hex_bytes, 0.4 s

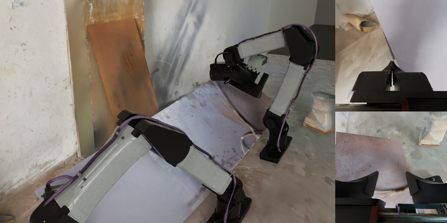R 336 469 1328, 60 45 66, 66 20 -73, 87. L -258 573 589, -46 40 79, 88 10 46, 0. Camera 631, -1 39 92, 100 1 0

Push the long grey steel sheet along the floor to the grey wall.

8196F37988BD7829870007536C677989E7D18E4FFF
